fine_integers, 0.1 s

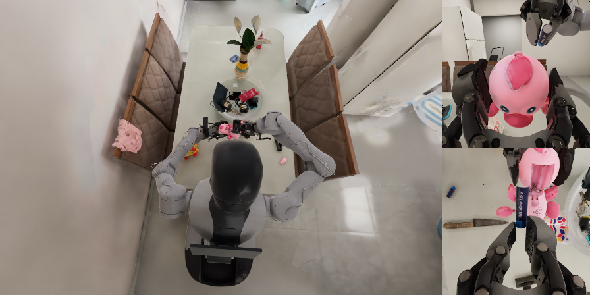R 407 -57 324, 13 57 -81, 99 -3 14, 12. L 446 18 277, 5 -88 47, -100 -6 -1, 69. Camera -35 37 1272, 34 1 -94, 6 -100 2
40729,-5683,32443,-19063,-19349,-7518,1244,44551,1790,27666,8662,-8351,14604,6949

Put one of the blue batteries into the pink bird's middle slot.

41112,-6061,32934,-19089,-19288,-7679,0,44550,1476,27482,8605,-8465,14546,2788
